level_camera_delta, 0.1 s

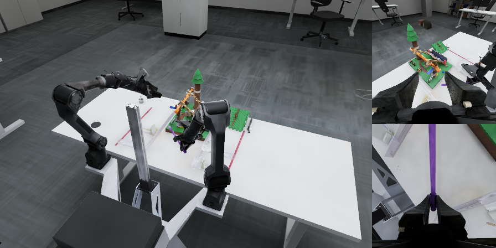R -18 864 892, -34 94 -3, 82 31 47, 13. L -152 648 1077, 78 52 36, 42 0 -91, 59. Camera 926, 0 62 78, 100 1 0

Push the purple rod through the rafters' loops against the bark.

R489477500492539524487 L500500500500500500501
